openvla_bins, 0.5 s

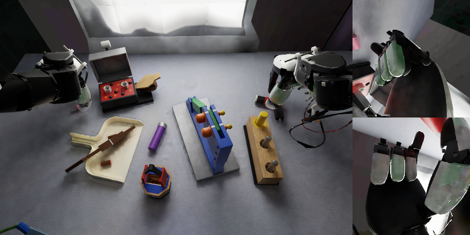R 266 -59 594, -62 30 73, -30 77 -57, 36, tips 47 102 70, 48 41 73, 23 73 8, 36 71 -7, 49 71 -22. L -280 -50 616, 25 43 86, -55 -67 50, 39, tips 27 -106 77, 27 -39 80, 18 -73 13, 35 -70 1, 50 -70 -13. Camera 500, -4 -57 -82

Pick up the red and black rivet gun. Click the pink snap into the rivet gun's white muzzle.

126 132 134 128 128 128 109 128 128 128 128 128 128 128 128 128 128 128 128 128 128 128 128 133 133 128 128 128 97 128 128 128 128 128 128 128 128 128 128 128 128 128 128 128
